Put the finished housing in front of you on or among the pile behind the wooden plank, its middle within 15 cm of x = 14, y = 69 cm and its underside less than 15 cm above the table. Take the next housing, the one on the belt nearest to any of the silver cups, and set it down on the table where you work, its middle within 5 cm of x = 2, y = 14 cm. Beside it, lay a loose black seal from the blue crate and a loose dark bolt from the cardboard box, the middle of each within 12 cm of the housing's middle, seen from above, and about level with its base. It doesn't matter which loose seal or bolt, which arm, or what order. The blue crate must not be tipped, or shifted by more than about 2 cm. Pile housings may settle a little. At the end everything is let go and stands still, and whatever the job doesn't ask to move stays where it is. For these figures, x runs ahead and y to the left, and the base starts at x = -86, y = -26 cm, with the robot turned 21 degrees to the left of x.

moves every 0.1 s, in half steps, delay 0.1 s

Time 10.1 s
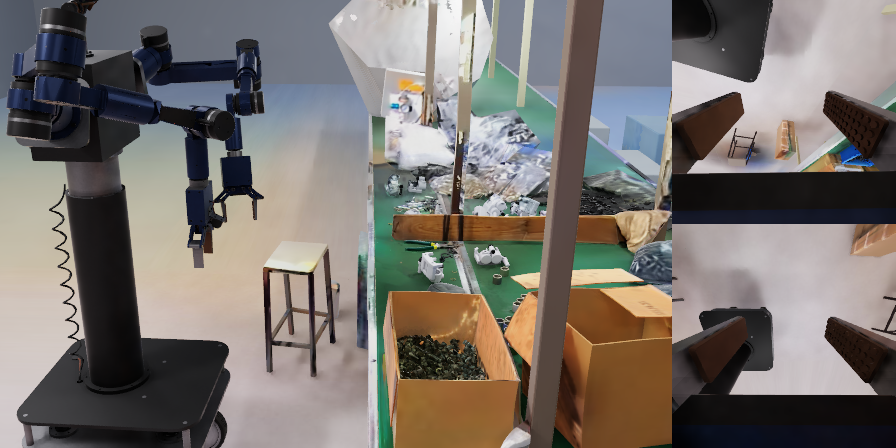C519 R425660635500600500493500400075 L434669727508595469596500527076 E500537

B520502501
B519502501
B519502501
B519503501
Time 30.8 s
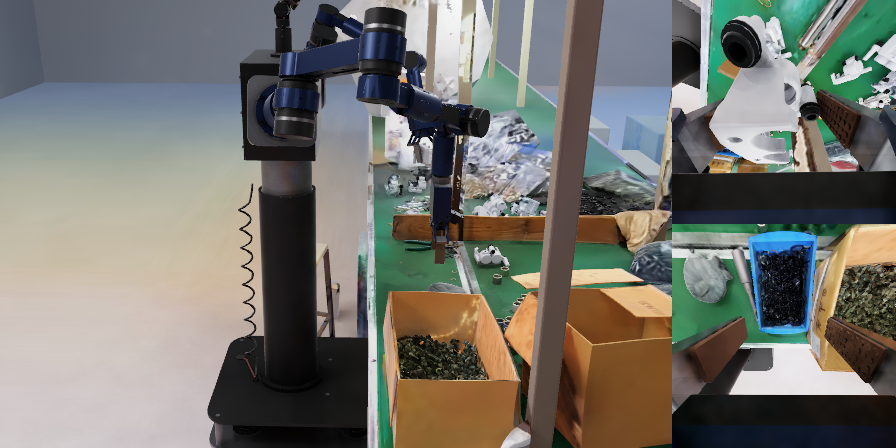C519 R559660642500600500497500400075 L576650824518593468586500551063 E500537

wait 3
L504502502
L516506508500494502490
L534512513500486504490
L551518519502480504490
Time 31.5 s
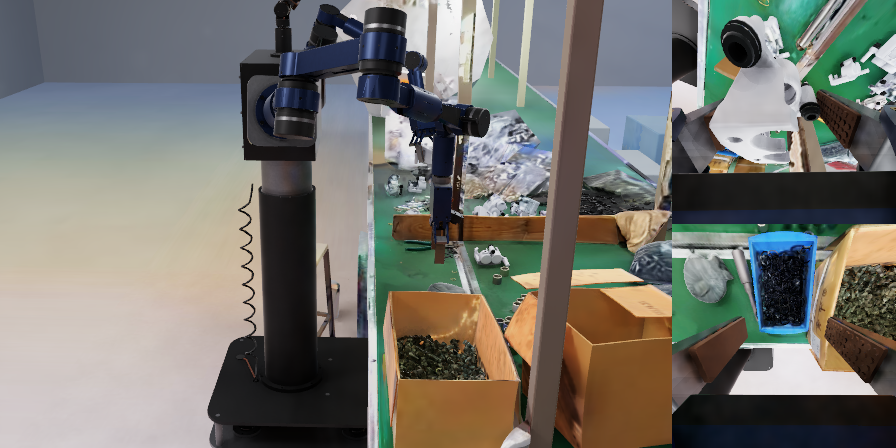C519 R559660642500600500497500400075 L579651826519593469583502555063 E500537

L565526522502474504490
L577530522502470504490
L585536522502466506490
L593540517500464506490
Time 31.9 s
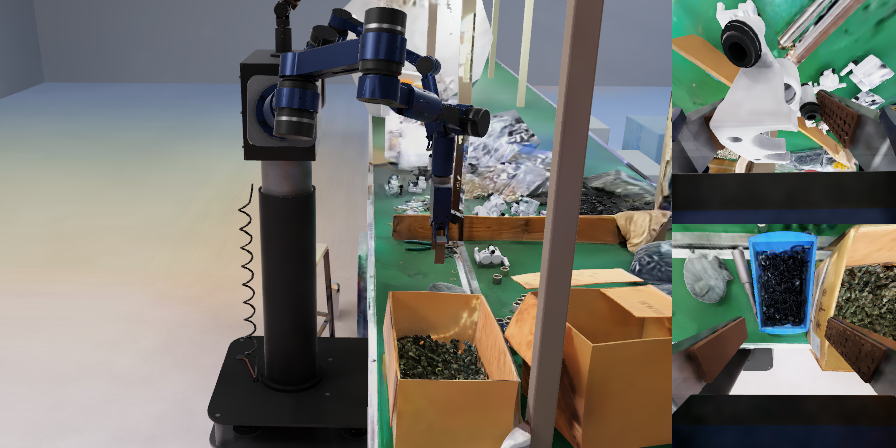C519 R559660642500600500497500400075 L595657831522594476568503574063 E500537

L596544515500460504490
L596548511500458504490
L596550505500458502490
L592552499500458502490
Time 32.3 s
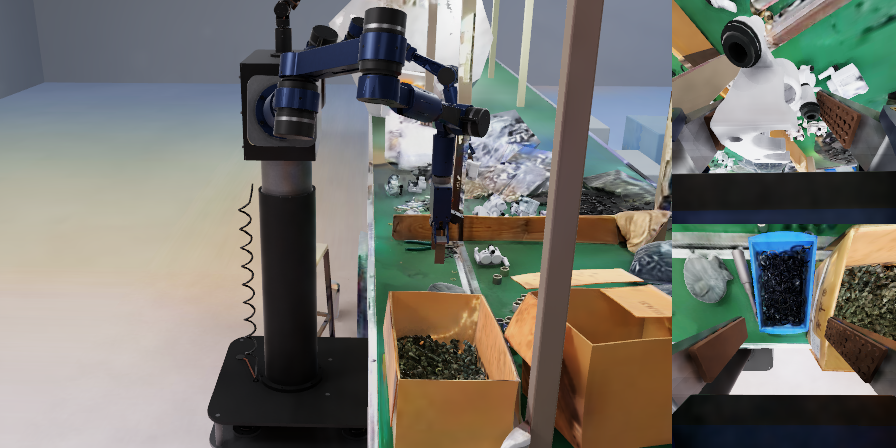C519 R559660642500600500497500400075 L616667835526595484540505591063 E500537

L586552493500460502490
L580548490500460500490
L572546486498462500490
L564544484498466500490
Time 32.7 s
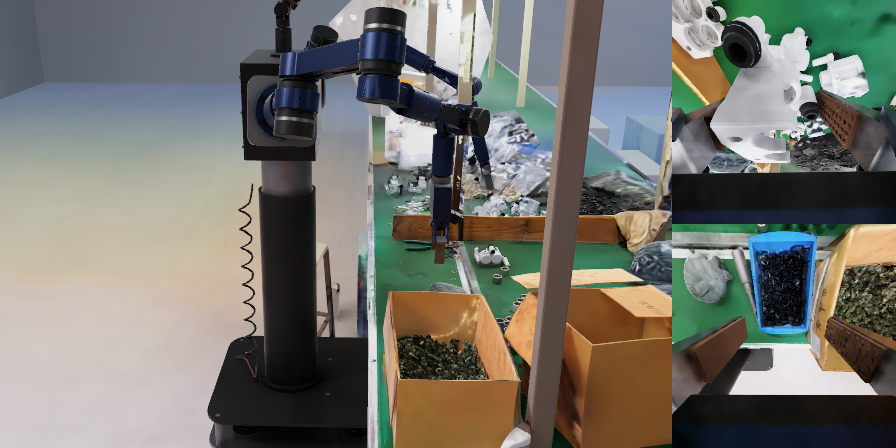C519 R559660642500600500497500400075 L634677834529595492510506599063 E500537

L552540484498470498490
L542534483498474498490
L534526485500478498490
L524518487500484498490
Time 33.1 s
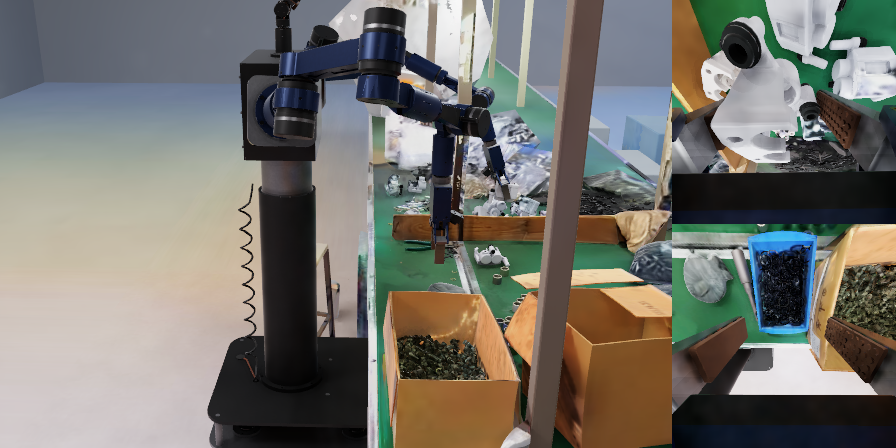C519 R559660642500600500497500400075 L643684831532595497489506599063 E500537

L512510492500492500490
L504504498
hold
hold
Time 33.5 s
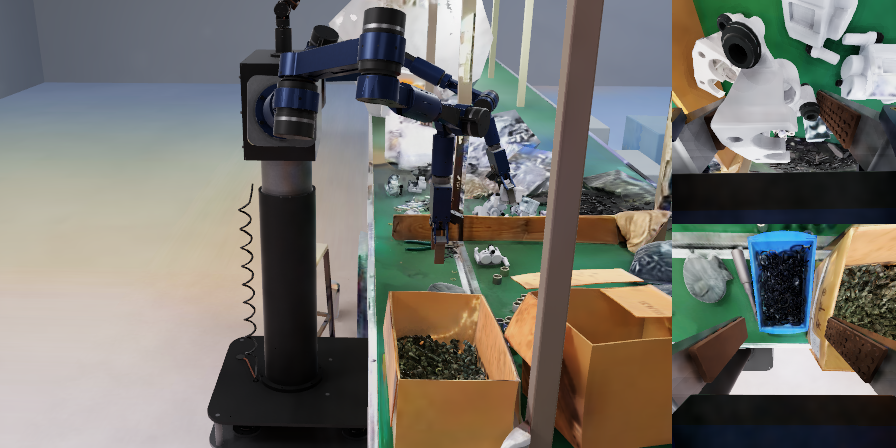C519 R559660642500600500497500400075 L645685830533595498485507599063 E500537

hold
hold
L502512500500500500505
L502524500
L502530498
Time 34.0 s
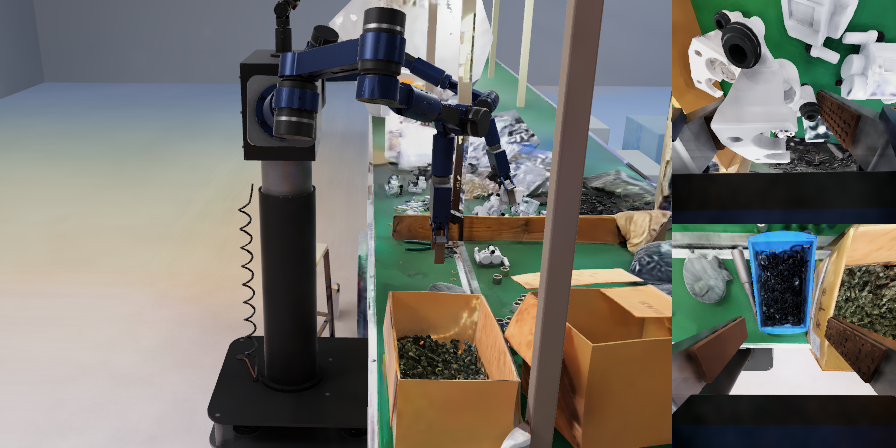C519 R559660642500600500497500400075 L645688830532595499485506599063 E500537

L502530500
L502528500
L502528500
L504526498
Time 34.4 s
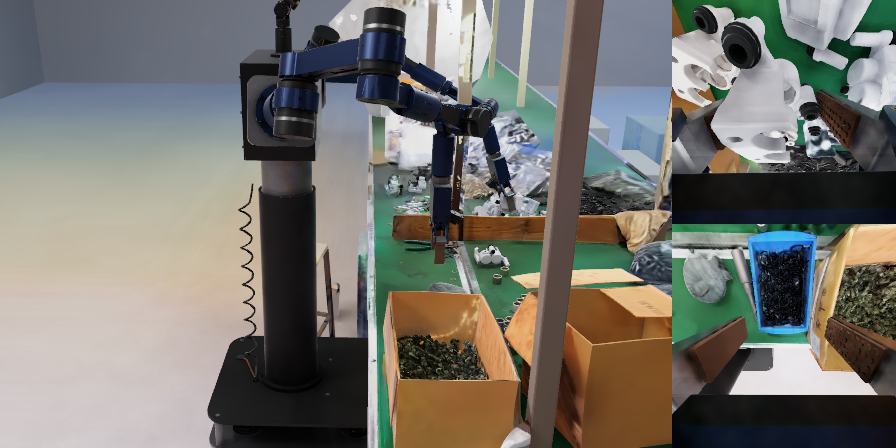C519 R559660642500600500497500400075 L646694830532595499485506599063 E500537

L502516498
L500514500
L502516500
L502518500
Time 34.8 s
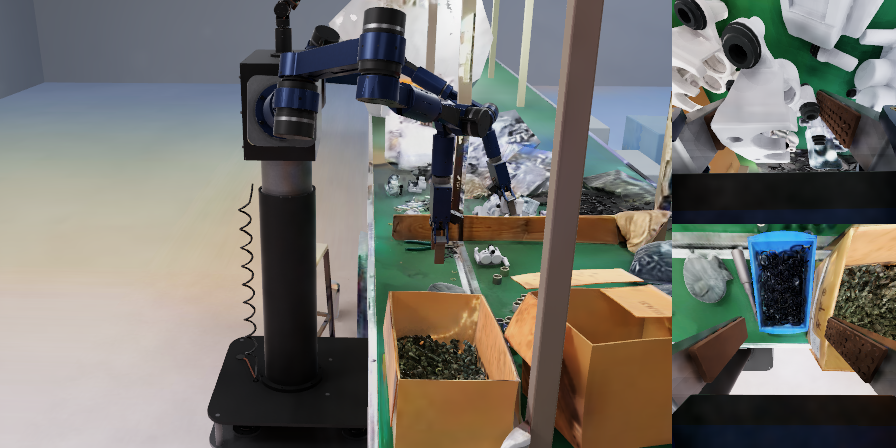C519 R559660642500600500497500400075 L647697830532595499485506599063 E500537

L500516500
L500514500
L502514500
L502512500
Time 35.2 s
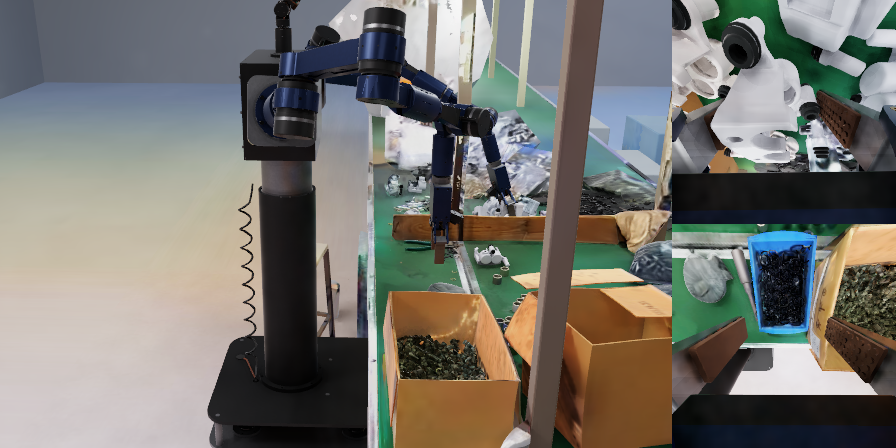C519 R559660642500600500497500400075 L647700830532595499485506599063 E500537

L500510498
L500510500
L500508500
L500508500
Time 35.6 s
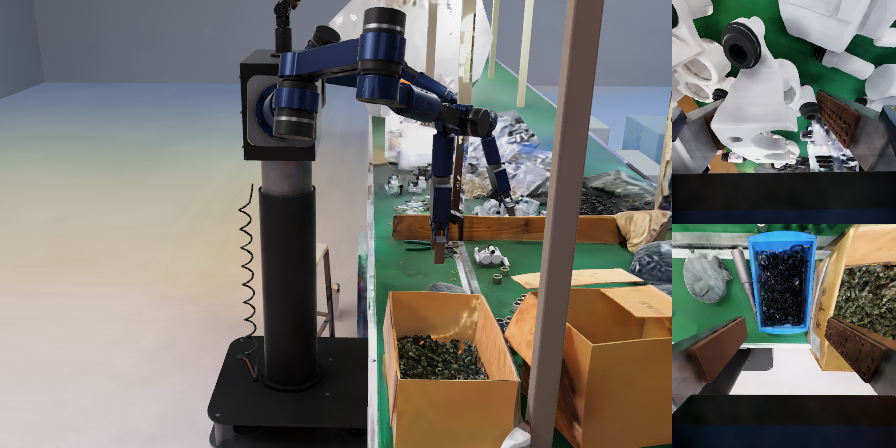C519 R559660642500600500497500400075 L647702830532595499485506599063 E500537

L500508500
L500506500
L502506500
L502506500
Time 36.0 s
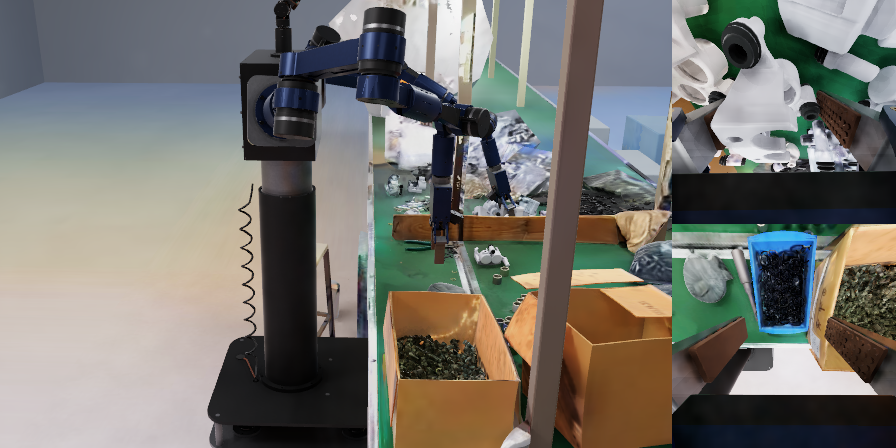C519 R559660642500600500497500400075 L647703830532595499485506599063 E500537

L500504500
L500504500
L500506500
L500506500
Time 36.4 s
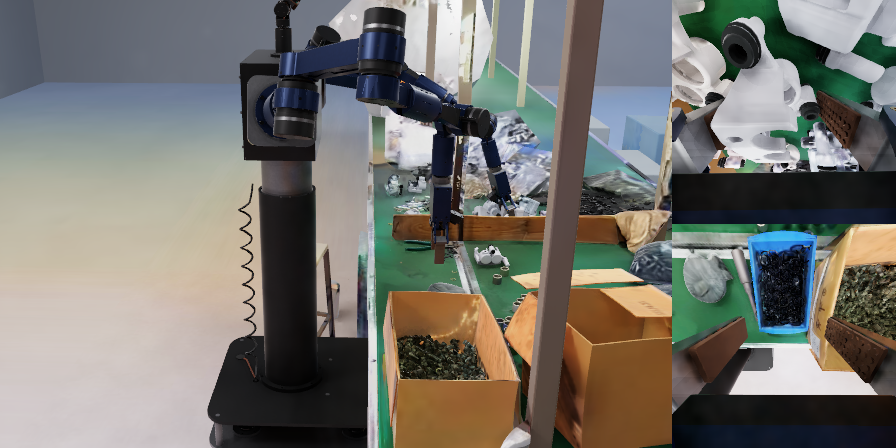C519 R559660642500600500497500400075 L647704830532595499485506599063 E500537

L500506500
L502504500
L502504500
L500506500
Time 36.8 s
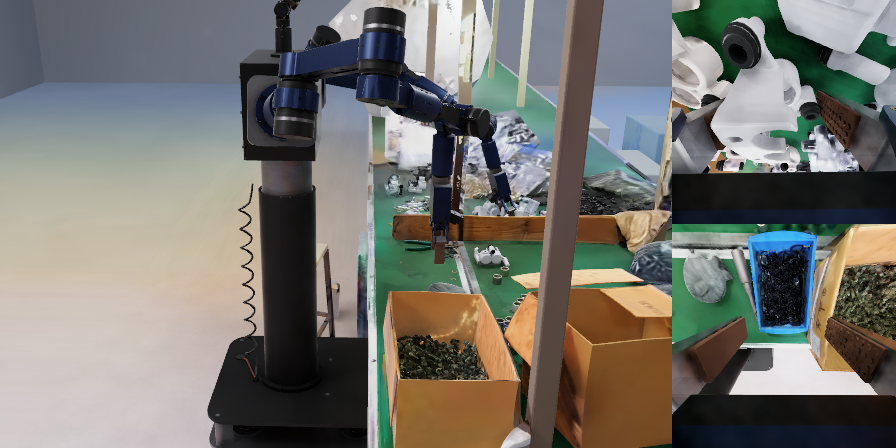C519 R559660642500600500497500400075 L648705830532595499485506599063 E500537

L500504500
R500500500500500500463 L500502500500500500514
R500500500500500500463 L500500500500500500513
R500500500500500500473 L500500500500500500511
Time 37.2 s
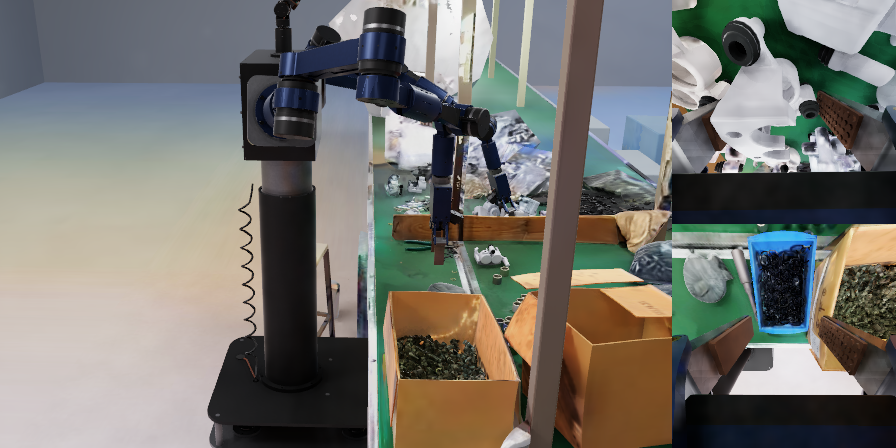C519 R559660642500600500497500400046 L648706830532595499485506599072 E500537

R500500500500500500492
hold
hold
hold
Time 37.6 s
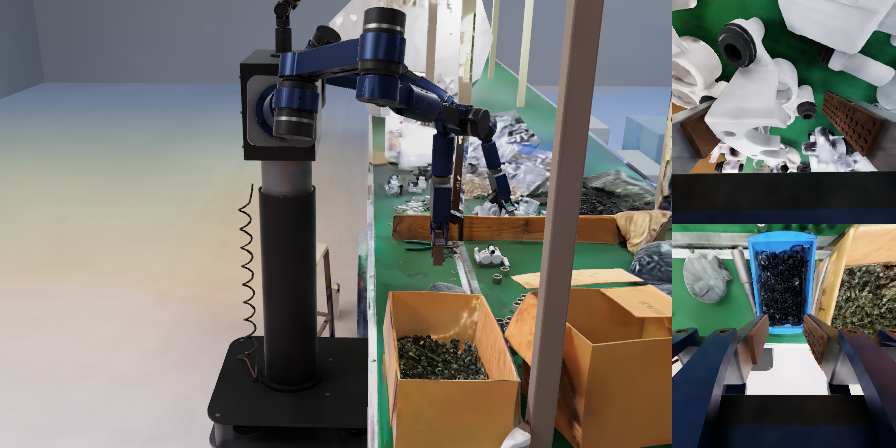C519 R559660642500600500497500400036 L648706830532595499485506599074 E500537

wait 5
L500488498
L498458498
L496418500498500500500
L490386502
L478368507
